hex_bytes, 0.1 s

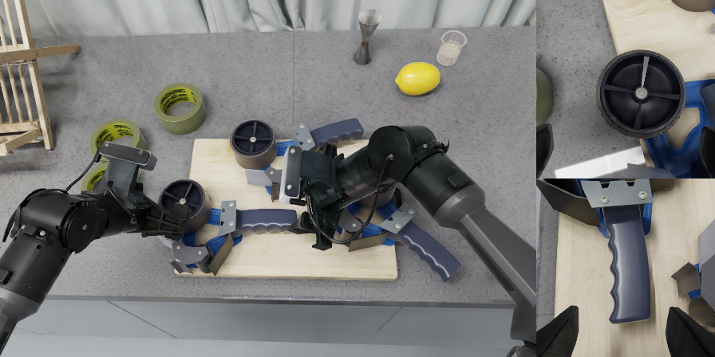R 4 607 269, -55 83 4, 12 3 99, 57. L -221 603 278, 16 88 45, 95 -1 -32, 100. Camera 722, -6 88 47, 100 7 0

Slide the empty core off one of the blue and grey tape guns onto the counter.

80080487C8057FF7F46FA8178218877F7802818000
